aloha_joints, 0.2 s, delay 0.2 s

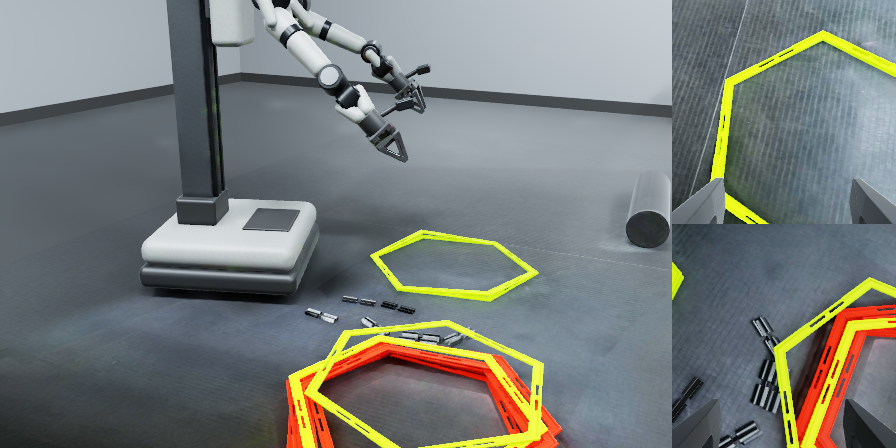R joints -11 9 25 -41 -24 0 -28, 546 -377 509, 68 5 -73, 19 -98 11, 53. L joints -2 1 -1 -65 -5 23 -3, 592 193 530, 69 -1 -73, -10 -99 -8, 52. Torso joints 535. Base. Camera 584 -1937 897, -12 93 -34, 99 13 0
[-0.034, 0.021, -0.025, -1.133, -0.090, 0.400, -0.047, 0.58, -0.184, 0.164, 0.438, -0.714, -0.413, -0.006, -0.492, 0.59, 0.535, 0.000, 0.000, 0.000]

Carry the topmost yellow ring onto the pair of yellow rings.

[-0.033, 0.023, -0.040, -1.165, -0.078, 0.435, -0.043, 0.60, -0.190, 0.182, 0.436, -0.714, -0.413, -0.013, -0.540, 0.60, 0.507, 0.000, 0.000, 0.000]
